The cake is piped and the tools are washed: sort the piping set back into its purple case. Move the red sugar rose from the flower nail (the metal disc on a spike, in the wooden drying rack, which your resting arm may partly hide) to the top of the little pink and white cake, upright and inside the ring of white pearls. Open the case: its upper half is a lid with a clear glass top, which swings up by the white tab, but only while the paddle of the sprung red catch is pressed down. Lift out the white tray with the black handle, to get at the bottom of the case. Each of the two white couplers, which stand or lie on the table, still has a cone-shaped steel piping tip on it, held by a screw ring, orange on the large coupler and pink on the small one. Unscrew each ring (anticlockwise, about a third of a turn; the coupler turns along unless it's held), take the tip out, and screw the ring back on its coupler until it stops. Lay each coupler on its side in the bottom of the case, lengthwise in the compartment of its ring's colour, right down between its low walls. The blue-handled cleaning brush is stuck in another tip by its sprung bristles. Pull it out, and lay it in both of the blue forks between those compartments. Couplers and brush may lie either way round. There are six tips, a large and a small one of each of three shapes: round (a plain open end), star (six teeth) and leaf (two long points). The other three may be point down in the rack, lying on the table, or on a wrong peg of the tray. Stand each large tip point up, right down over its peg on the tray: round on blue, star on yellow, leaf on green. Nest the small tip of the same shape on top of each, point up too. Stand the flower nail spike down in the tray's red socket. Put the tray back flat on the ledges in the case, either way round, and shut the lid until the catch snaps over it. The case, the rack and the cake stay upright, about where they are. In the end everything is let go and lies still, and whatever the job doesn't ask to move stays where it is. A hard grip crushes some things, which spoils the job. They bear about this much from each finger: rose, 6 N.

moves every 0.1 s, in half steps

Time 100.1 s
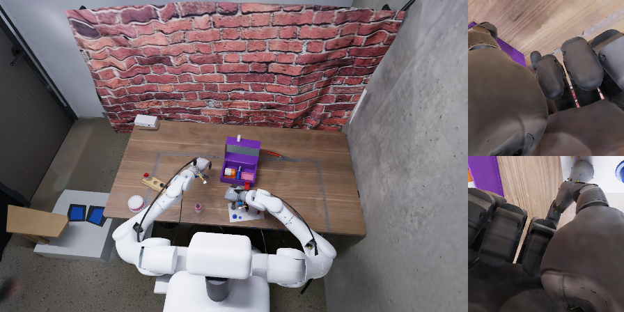C556 R508849401519597517568500426015e597792319 L469845446510599508498492600049e394791334

L433500474502490479500
L432498476504490480500
L431500477503488482500
L431502477503488482500
L432500476504488480500
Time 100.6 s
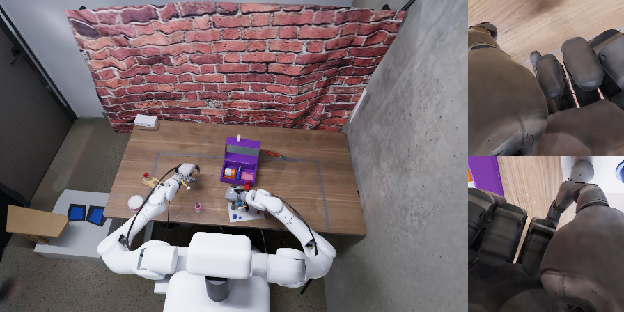C556 R508849401519597517568500426015e597792319 L454844439527595513487491599049e384787319

L428502476504488480500
L428504476503488482500
L428504476501486481500
L428504476501486481500
L428504476503488482500
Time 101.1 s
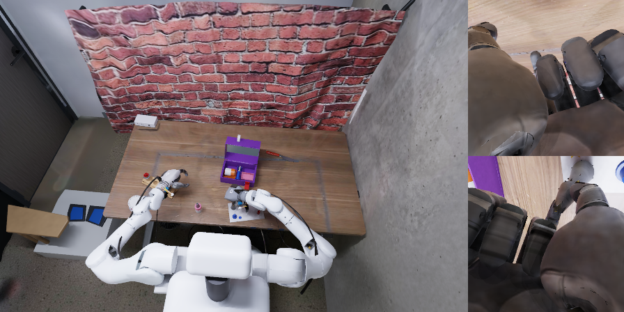C556 R508849401519597517568500426015e597792319 L438845433543588519475491597049e379783307

L428504476503488482500
L428504476502488479500
L428504476502488479500
L424506474502486479500
L422506474502486479500
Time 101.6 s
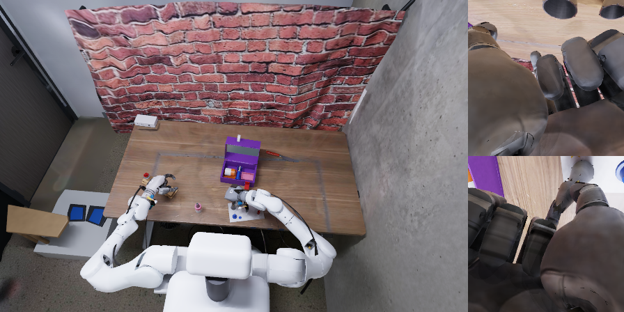C556 R508849401519597517568500426015e597792319 L422845427557578526465495594049e378782298

L441504479502490486500
L446504484501490487500
L451500483502490486500
L449504483502490486500
L459504485503492488500
